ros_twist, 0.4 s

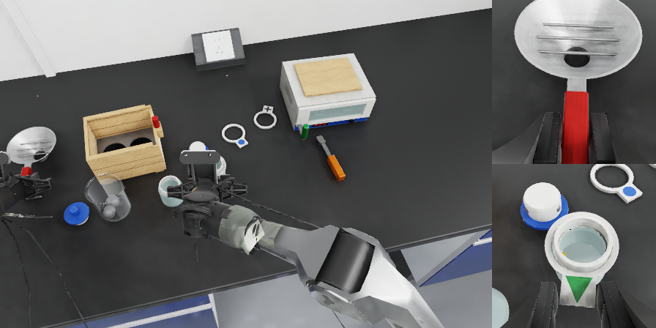R 472 10 58, 71 -15 -69, -18 -98 3, 25. L 582 417 46, 78 -6 -62, -7 -100 0, 16. Camera 18 34 778, 55 -13 -82, -23 -97 0

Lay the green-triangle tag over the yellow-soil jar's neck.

right_twist: {linear: {x: 0.001, y: -0.001, z: 0.000}, angular: {x: 0.01, y: 0.00, z: -0.01}}
right_gripper: {position: 0.043}
left_twist: {linear: {x: 0.001, y: 0.000, z: 0.001}, angular: {x: 0.00, y: 0.00, z: 0.00}}
left_gripper: {position: 0.036}
